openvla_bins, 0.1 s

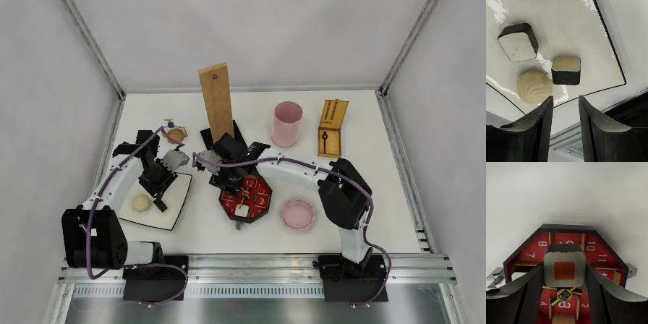R -46 79 953, -47 35 81, 21 -85 49, 41. L -279 98 946, 12 41 91, 72 60 -36, 27. Camera 970, -3 -49 -87

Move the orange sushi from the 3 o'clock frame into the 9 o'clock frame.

128 128 128 128 128 128 0 128 128 128 128 128 128 80
